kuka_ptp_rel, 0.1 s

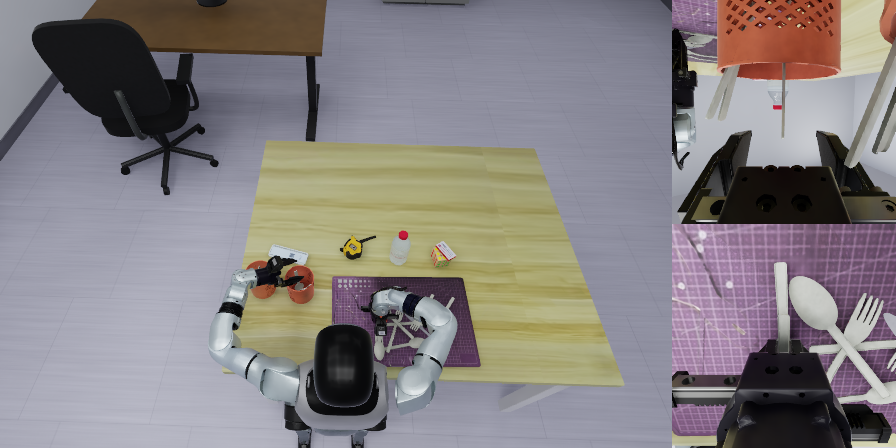R joints -75 -41 94 10 -21 -34 59, 265 -89 16, 1 -1 -100, 8 -100 1, 9. L joints -41 65 -41 21 -60 4 -59, 348 171 160, 45 -84 -31, 88 48 -1, 56. Camera -184 20 1184, 57 4 -82, 9 -100 1

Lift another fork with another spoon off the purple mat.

R: PTP_REL {A1 -0.12, A2 -0.01, A3 0.15, A4 0.39, A5 0.02, A6 -0.44, A7 0.09}
R: GRIP(0.0)
L: GRIP(56.1)
